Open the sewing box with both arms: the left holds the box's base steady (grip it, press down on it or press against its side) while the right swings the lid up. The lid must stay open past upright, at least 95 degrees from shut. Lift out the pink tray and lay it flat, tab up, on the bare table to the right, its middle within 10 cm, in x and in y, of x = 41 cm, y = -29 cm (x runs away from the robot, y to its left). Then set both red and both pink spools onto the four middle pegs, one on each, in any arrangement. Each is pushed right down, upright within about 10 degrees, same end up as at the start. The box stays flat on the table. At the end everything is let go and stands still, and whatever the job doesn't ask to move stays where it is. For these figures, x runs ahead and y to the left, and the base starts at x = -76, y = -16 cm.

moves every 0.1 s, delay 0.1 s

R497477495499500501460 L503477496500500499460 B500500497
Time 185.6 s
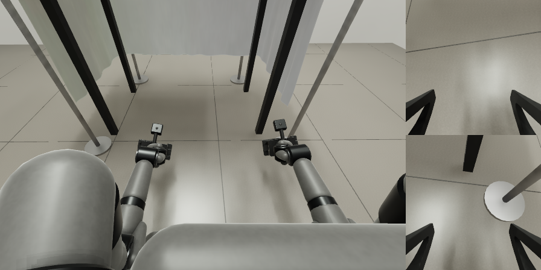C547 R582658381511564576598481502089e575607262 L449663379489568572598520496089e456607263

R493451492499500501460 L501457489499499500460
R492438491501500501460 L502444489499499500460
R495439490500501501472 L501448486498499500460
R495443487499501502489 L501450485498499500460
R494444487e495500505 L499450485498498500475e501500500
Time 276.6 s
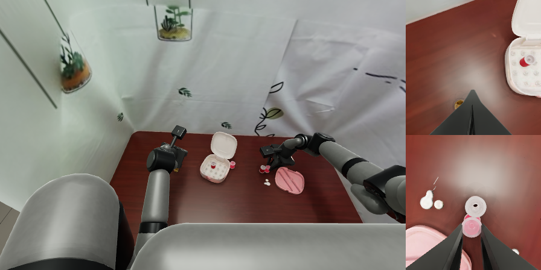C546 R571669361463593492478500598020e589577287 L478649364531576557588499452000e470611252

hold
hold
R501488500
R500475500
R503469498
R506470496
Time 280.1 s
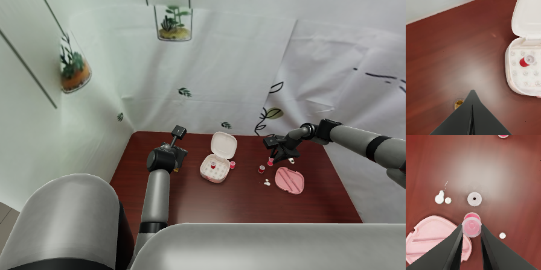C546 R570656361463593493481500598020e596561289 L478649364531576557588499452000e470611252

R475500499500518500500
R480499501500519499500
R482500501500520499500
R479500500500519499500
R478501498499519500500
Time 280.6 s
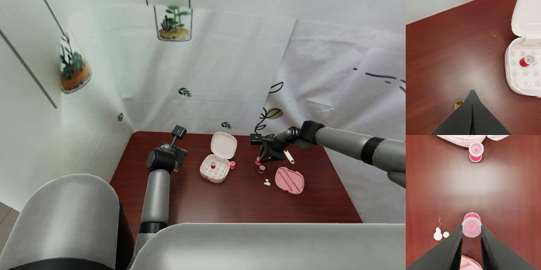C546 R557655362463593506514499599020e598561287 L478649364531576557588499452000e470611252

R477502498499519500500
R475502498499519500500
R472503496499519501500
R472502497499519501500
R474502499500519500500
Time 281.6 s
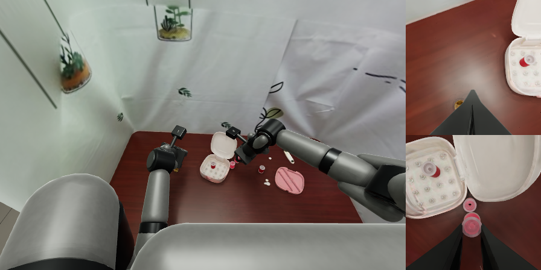C546 R533654363478593530576497565020e585579286 L478649364531576557588499452000e470611252

R470504495498518502500
R473504495498517501500
R475503495499515502500e458536483
R480504495499512502500e459532481
R488505494498507501500
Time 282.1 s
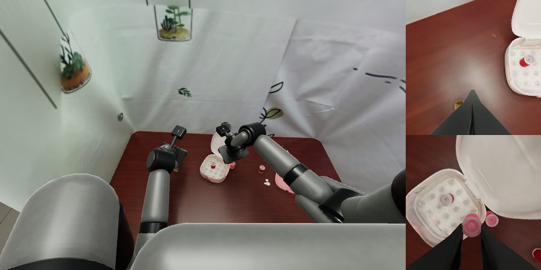C546 R522654363485593535590498543020e570593282 L478649364531576557588499452000e470611252

R491506495499504501500
R497507499500505500500
R499508500500505500500e480511491
R495509497499504500500
R494509496498504501500
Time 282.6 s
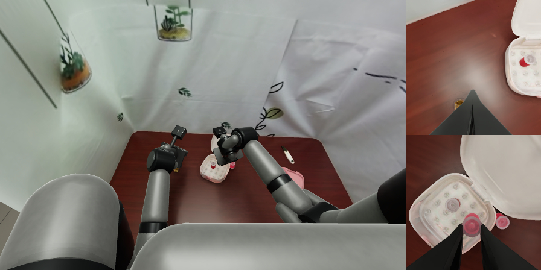C546 R518657363488592536594498535020e559599278 L478649364531576557588499452000e470611252

R495508498499505501500
R500508498499504500500e483507492
R502507497e488506493
R499505495
R500502497
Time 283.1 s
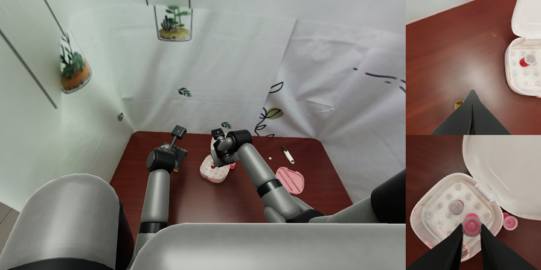C546 R517659363490593536595498531020e553601276 L478649364531576557588499452000e470611252

R500502498
R501503498
R501503498
R502502498
R501502498
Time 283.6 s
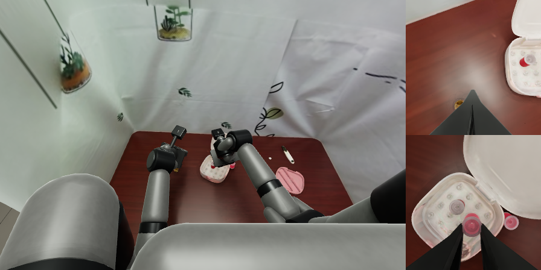C546 R517659362490593536595499531020e553601275 L478649364531576557588499452000e470611252

hold
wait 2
R500502498
R499503496
R499508497
R499512498e491504494
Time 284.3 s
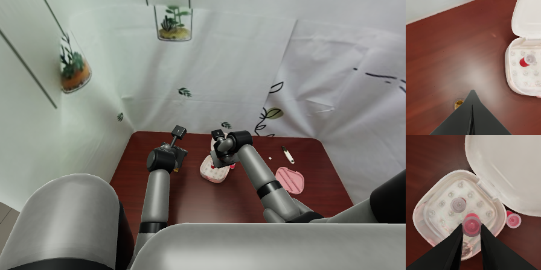C546 R517659361489593536595499530020e553602275 L478649364531576557588499452000e470611252

R499512500e489504494
R496511498
R495505500
R498505502
R497506502e490502498
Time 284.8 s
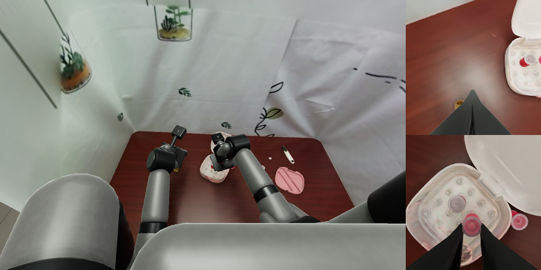C546 R517664361490593535595499531020e550603273 L478649364531576557588499452000e470611252

R496507502e488502498
R494506501
R495504501
R499502501
hold
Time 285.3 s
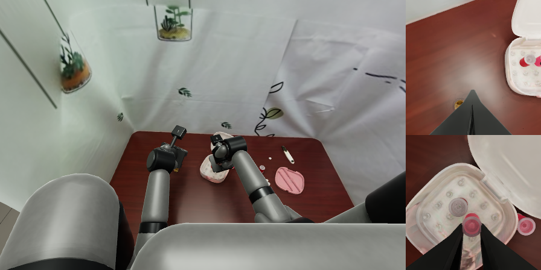C546 R516666361490593535595499531020e547603273 L478649364531576557588499452000e470611252

hold
hold
R499500502
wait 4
R500504500
R500507501
R501508500
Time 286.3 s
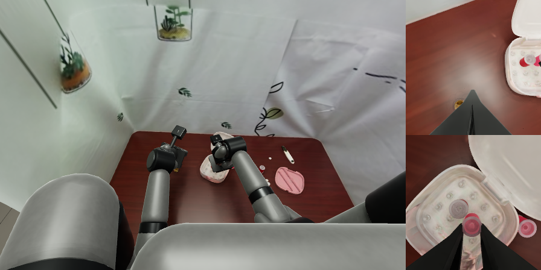C546 R516667361489593535595499531020e547603273 L478649364531576557588499452000e470611252

R501506500
R500503501
R501502500e495501498
Re495502498
R499502498
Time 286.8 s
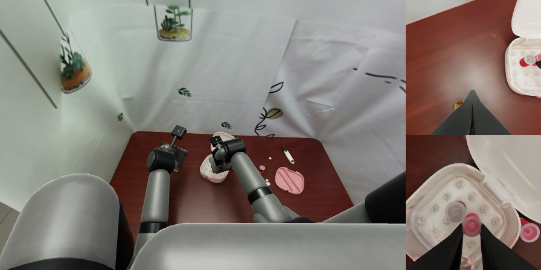C546 R516669362490593536595498531020e547603273 L478649364531576557588499452000e470611252

R499502498
R499502498
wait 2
R500501499
hold
R500502499
R500502499
hold
R501500500500500500514
R501501500500500500507
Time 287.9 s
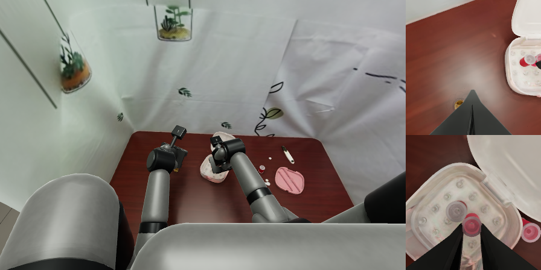C546 R516669362490593536595499531021e546603272 L478649364531576557588499452000e470611252

hold
hold
hold
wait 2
R500485501
R500470501
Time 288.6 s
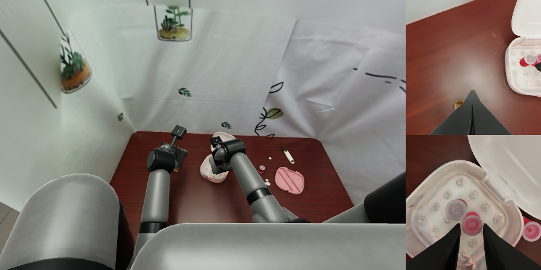C546 R516668361490593535595499530027e547603272 L478649364531576557588499452000e470611252

R506466501502500501514
R513471499503500500514
R528487497503501500509
R534498497504501501500
R536507494503502500500
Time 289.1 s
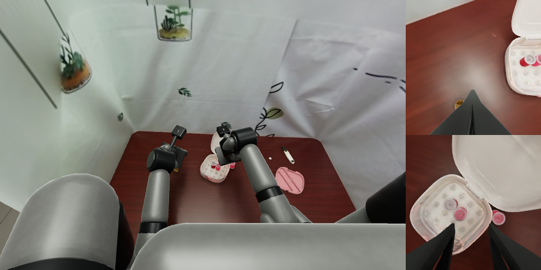C546 R523654363488591540596500529040e551604270 L478649364531576557588499452000e470611252

R536507494503502500500
R533503496505501502500
R534503498505501501500
R534505495504501501500
R533504495504501501500
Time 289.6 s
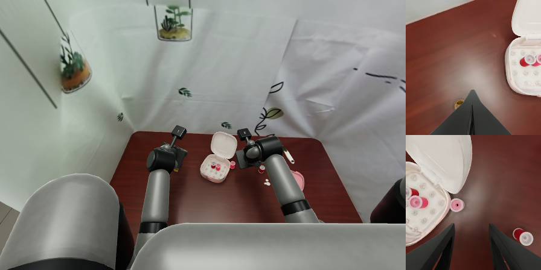C546 R541656361488587547597499525040e562607262 L478649364531576557588499452000e470611252

R534503497504501501500
R531504496504501501500
R528503496504501501500
R524504496
R518503497502500501500
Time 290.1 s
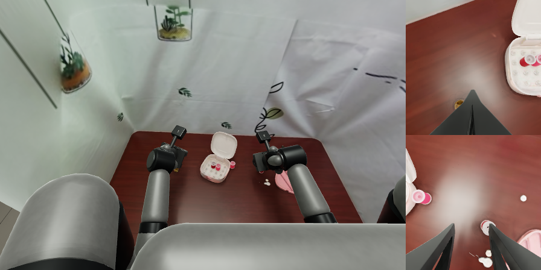C546 R557656360489584554597499523040e570607255 L478649364531576557588499452000e470611252

R510501499
R507506498
R504509498501500501500
R505509498
R504511497
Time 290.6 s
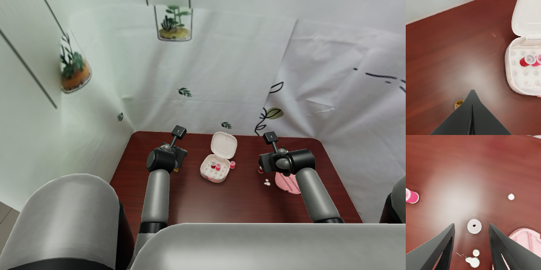C546 R563657360488581557598499522040e573607252 L478649364531576557588499452000e470611252

R504510498
R505508499
R504508499501500500500
R502507498
R501506497
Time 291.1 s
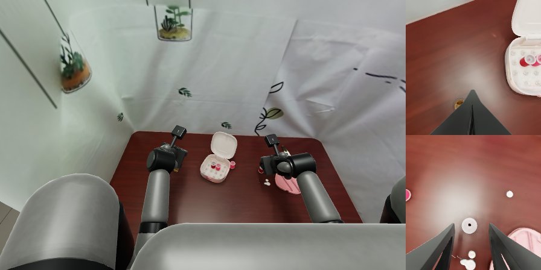C546 R564660360488581558598499522040e573607252 L478649364531576557588499452000e470611252

R501503498
R501502499
R501502499
hold
R500502499
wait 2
R498507500500500500496
R497512500
R496513499
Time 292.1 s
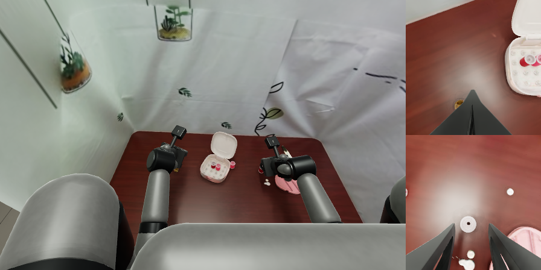C546 R565663360488581557598499522036e573607251 L478649364531576557588499452000e470611252

R496509500
R495508501
R495508501
R496508501
R497507501
